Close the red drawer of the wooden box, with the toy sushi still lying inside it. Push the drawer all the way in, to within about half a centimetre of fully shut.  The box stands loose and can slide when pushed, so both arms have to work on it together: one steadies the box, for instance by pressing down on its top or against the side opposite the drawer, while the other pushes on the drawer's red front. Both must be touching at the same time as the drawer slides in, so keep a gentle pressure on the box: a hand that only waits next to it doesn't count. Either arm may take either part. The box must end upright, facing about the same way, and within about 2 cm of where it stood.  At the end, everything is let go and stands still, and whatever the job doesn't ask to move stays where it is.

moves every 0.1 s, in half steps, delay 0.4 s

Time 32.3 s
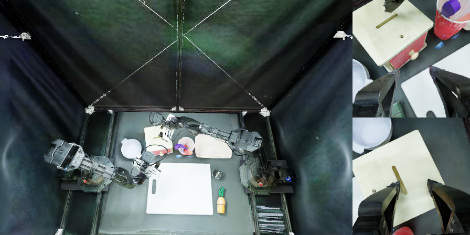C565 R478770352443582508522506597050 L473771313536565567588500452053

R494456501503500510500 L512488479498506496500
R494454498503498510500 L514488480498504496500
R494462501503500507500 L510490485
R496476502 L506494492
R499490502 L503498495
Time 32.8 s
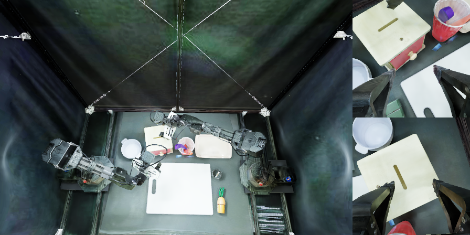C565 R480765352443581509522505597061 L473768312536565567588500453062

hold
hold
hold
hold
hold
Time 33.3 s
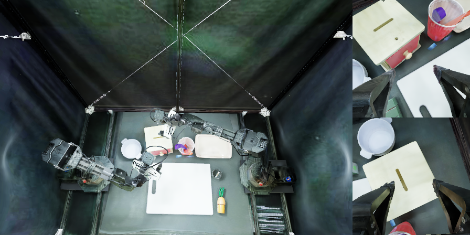C565 R479760352440579510522505597061 L474767310538565566587498451062

hold
hold
hold
hold
hold
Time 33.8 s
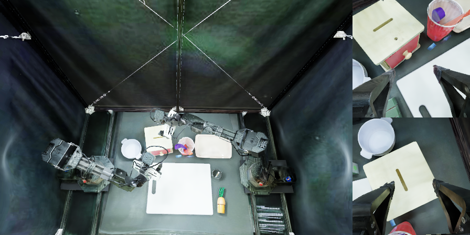C565 R479760352440579509522505597061 L474766310538565566587498451062

hold
hold
hold
hold
hold
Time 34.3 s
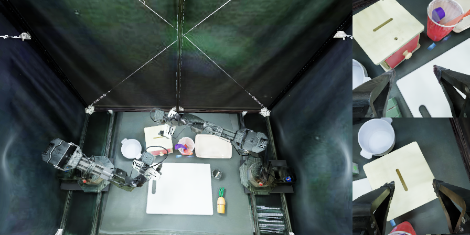C565 R479760352440579509522505597061 L474766310538565566587498451062

done
